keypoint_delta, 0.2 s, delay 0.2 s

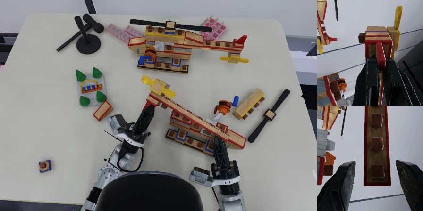R 145 523 149, -22 -36 91, -28 -87 -41, 48. L -20 531 235, 48 -50 72, -28 -87 -42, 6. Camera 700, 0 91 42, 100 0 0

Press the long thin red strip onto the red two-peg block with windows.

R497495511501505503498497499 L500500500502504502498495498
